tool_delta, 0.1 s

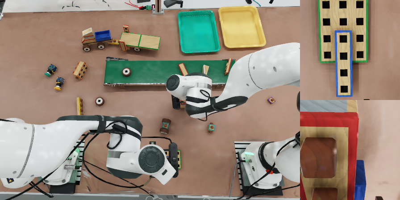R 238 973 308, 49 87 4, -7 -1 100, 74. L -20 847 -2, 0 100 0, 0 0 -100, 53. Camera 1024, -4 95 31, 100 4 0

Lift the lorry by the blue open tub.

R493497433501514499500 L500500500500500500501
